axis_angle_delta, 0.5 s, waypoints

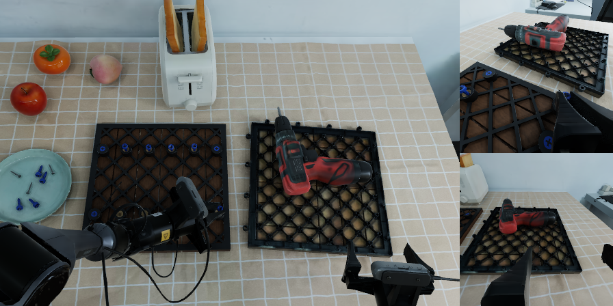R 168 -331 135, 91 -15 -38, -14 -99 6, 100. L 288 -34 59, 38 -80 -47, -91 -42 -2, 12. Camera -3 13 863, 47 -9 -88, -7 -100 7

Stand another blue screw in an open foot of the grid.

right position: 0.0 0.0 0.0; rotation: -0.86 -0.51 -0.05 0.1
left position: 0.0 0.3 -1.1; rotation: 0.44 0.73 0.53 1.1; gripper: 2.5
